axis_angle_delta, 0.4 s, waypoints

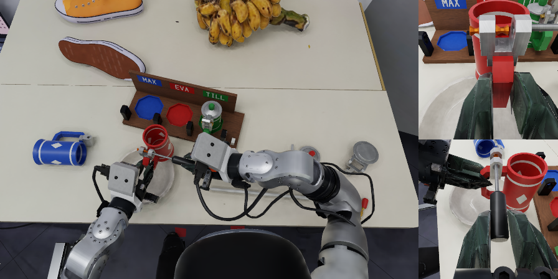R 256 66 153, 28 82 -49, 95 -33 0, 16. L 274 158 106, 88 -32 -35, -34 -94 2, 14. Camera 79 30 678, 39 -2 -92, -5 -100 0

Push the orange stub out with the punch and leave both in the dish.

right position: -0.2 -0.3 -0.2; rotation: -0.59 0.66 0.46 0.8; gripper: 0.0
left position: 0.1 0.4 0.0; rotation: 0.42 0.23 0.88 0.9; gripper: 0.0
